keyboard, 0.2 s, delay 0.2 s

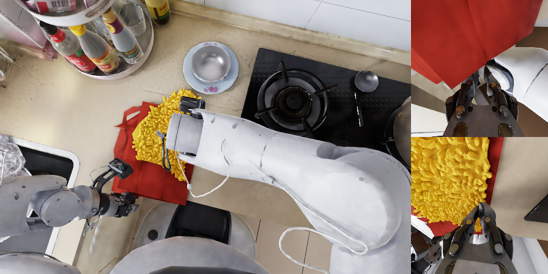R -47 781 100, -9 99 4, 98 10 -17, 0. L -211 802 -76, 49 86 -12, 79 -50 -37, 6. Camera 807, 0 99 16, 100 0 0

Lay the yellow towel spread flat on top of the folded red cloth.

R> a3 r12 w3 z4 L> d3 w4 x1
